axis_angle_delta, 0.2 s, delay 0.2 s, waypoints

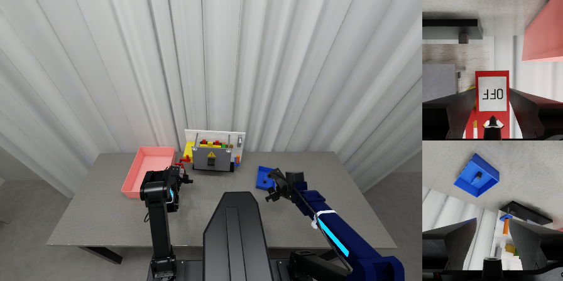R 310 -223 243, 62 9 -78, -36 91 -19, 44. L 471 258 148, 96 -10 -27, 10 99 0, 46. Camera -105 74 996, 70 1 -72, -1 -100 -1

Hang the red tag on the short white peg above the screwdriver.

right position: 0.0 0.1 -0.1; rotation: -0.45 -0.76 0.47 0.1; gripper: 4.5
left position: -0.5 0.1 0.6; rotation: 0.16 -0.97 -0.17 1.8; gripper: 4.0
